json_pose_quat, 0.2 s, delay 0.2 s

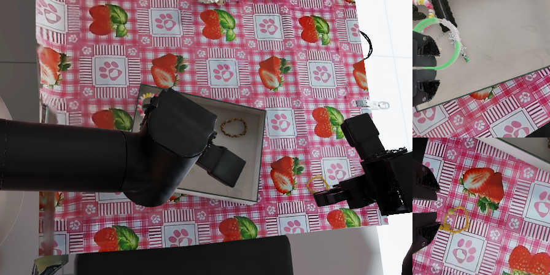R 196 -249 75, 0 0 -100, 27 -96 0, 17. L 297 108 67, 1 0 -100, -84 55 0, 3. Camera 154 212 858, 21 -25 -95, -8 -97 23
{"right": {"position": [0.196, -0.249, 0.075], "rotation": [0.000, -0.990, -0.138, -0.002], "gripper": 0.017}, "left": {"position": [0.297, 0.108, 0.067], "rotation": [0.003, -0.475, 0.880, 0.000], "gripper": 0.003}}

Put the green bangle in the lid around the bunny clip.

{"right": {"gripper": 0.016}, "left": {"position": [0.302, 0.125, 0.066], "rotation": [0.005, -0.506, 0.863, 0.000], "gripper": 0.000}}
